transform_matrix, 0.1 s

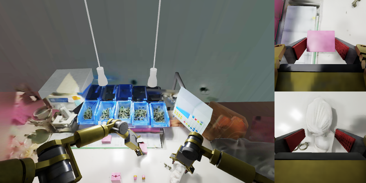R 366 -262 17, 0 0 -100, -63 -78 0, 77. L 480 -37 23, 4 -50 -86, -100 -7 0, 66. Base. Camera 59 2 914, 75 0 -66, 0 -100 0
right matrix: 0.779 -0.627 -0.003 0.366 -0.627 -0.779 0.001 -0.262 -0.002 0.001 -1.000 0.017; gripper: 0.077
left matrix: 0.062 -0.997 0.037 0.480 -0.861 -0.072 -0.503 -0.037 0.505 0.000 -0.863 0.023; gripper: 0.066
base: 0.000 0.000 0.000

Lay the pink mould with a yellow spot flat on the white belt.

right matrix: 0.780 -0.626 0.000 0.367 -0.626 -0.780 0.001 -0.263 0.000 -0.001 -1.000 0.014; gripper: 0.063
left matrix: 0.063 -0.997 0.036 0.480 -0.861 -0.072 -0.503 -0.036 0.505 0.000 -0.863 0.024; gripper: 0.055
